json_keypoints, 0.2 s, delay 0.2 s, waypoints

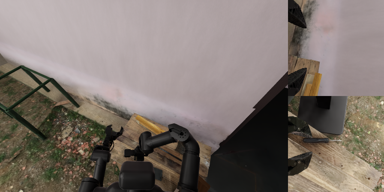R 296 38 73, -4 25 -97, 99 15 0, 38. L 594 237 154, 95 -11 -28, -12 -99 -1, 95. Camera -63 -33 1232, 70 2 -71, 5 -100 2
{"right": {"points": [300.9, 7.9, 189.4, 267.5, 33.8, 73.4, 324.7, 42.4, 73.3]}, "left": {"points": [479.2, 250.7, 187.9, 586.5, 180.1, 153.7, 600.6, 293.8, 155.0]}}

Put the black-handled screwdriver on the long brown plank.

{"right": {"points": [295.1, 11.1, 184.8, 262.3, 37.2, 68.9, 317.8, 45.6, 68.7]}}
